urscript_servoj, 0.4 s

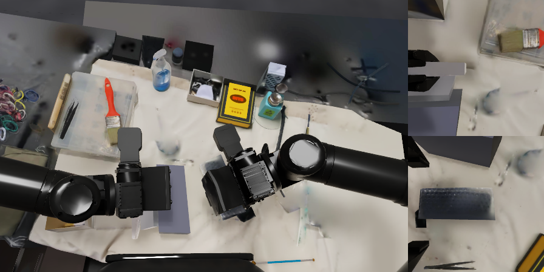R joints -76 -60 101 -128 -150 37 -72, 270 -166 85, 0 -1 -100, 33 -94 0, 105. L joints -84 40 -119 -137 145 -18 75, 286 68 69, 21 1 -98, 4 -100 0, 17. Camera 150 6 846, 33 -14 -93, -4 -99 13
servoj([-1.3198, -1.0504, 1.7606, -2.2376, -2.6117, 0.6460, -1.2602]) # right
rq_move(0) # right
servoj([-1.4575, 0.6995, -2.0776, -2.3963, 2.5353, -0.3145, 1.3071]) # left
rq_move(214) # left

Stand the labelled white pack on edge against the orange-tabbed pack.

servoj([-1.2931, -1.0373, 1.7782, -2.2178, -2.5611, 0.6362, -1.2286]) # right
servoj([-1.4630, 0.7071, -2.0823, -2.4020, 2.5341, -0.3121, 1.3056]) # left
rq_move(181) # left
